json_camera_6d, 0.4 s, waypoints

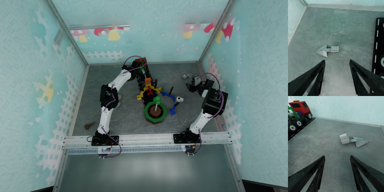R 401 -112 1067, -40 -47 79, 90 -38 23, 60. L -164 -157 1058, -43 -1 90, 87 -26 41, 57. Camera 953, -1 -48 -88
{"right": {"position": [0.401, -0.112, 1.067], "rotation": [-0.190, -0.800, -0.570, 0.897, -0.377, 0.231], "gripper": 0.060}, "left": {"position": [-0.164, -0.157, 1.058], "rotation": [-0.228, -0.967, -0.116, 0.874, -0.256, 0.414], "gripper": 0.057}}

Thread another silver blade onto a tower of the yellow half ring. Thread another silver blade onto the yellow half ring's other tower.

{"right": {"position": [0.402, -0.155, 1.069], "rotation": [-0.352, -0.636, -0.686, 0.863, -0.505, 0.024], "gripper": 0.060}, "left": {"position": [-0.173, -0.166, 1.056], "rotation": [-0.223, -0.959, -0.175, 0.847, -0.280, 0.452], "gripper": 0.058}}
